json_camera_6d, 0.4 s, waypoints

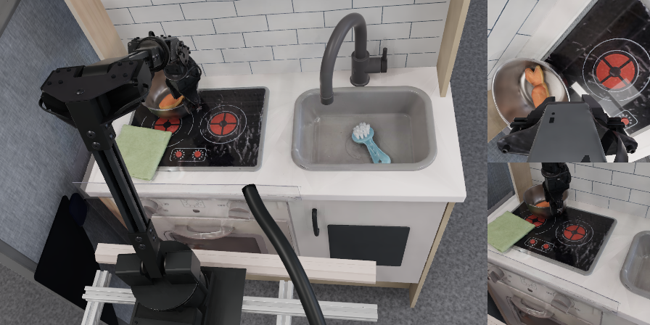R -108 -117 875, 5 35 93, 64 71 -30, 31. Camera 764, -18 -54 -82
{"arm": {"position": [-0.108, -0.117, 0.875], "rotation": [0.768, -0.611, 0.190, 0.638, 0.707, -0.304], "gripper": 0.031}}

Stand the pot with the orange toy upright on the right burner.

{"arm": {"position": [-0.111, -0.110, 0.888], "rotation": [0.769, -0.608, 0.199, 0.637, 0.705, -0.312], "gripper": 0.000}}
